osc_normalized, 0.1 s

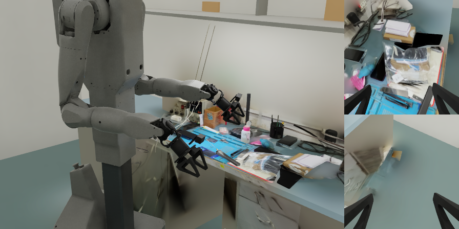R 593 -297 226, 78 -8 -62, 0 -99 13, 89. L 592 289 234, 78 9 -61, -1 -99 -16, 89. Base. Camera 991 -1402 879, -40 85 -34, 91 42 0

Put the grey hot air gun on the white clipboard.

[0.000, 0.000, 0.000, 0.000, 0.000, 0.000, -0.98, 0.000, 0.000, 0.000, 0.000, 0.000, 0.000, -0.98, 0.032, -0.002, -0.001]
